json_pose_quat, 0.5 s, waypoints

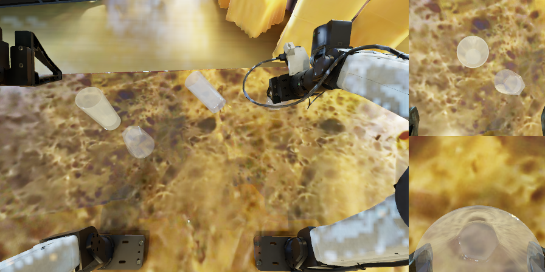R 424 -237 74, 47 12 -88, 25 -97 0, 76. L 275 275 306, 44 -2 -90, 0 -100 2, 98. Camera 68 -8 544, 40 0 -92, 1 -100 1
{"right": {"position": [0.424, -0.237, 0.074], "rotation": [0.030, -0.961, -0.123, -0.246], "gripper": 0.076}, "left": {"position": [0.275, 0.275, 0.306], "rotation": [0.011, 0.975, 0.002, 0.223], "gripper": 0.098}}

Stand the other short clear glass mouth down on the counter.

{"right": {"position": [0.418, -0.227, 0.125], "rotation": [0.058, -0.957, -0.089, -0.272], "gripper": 0.070}, "left": {"position": [0.274, 0.259, 0.299], "rotation": [0.073, 0.947, 0.073, 0.305]}}
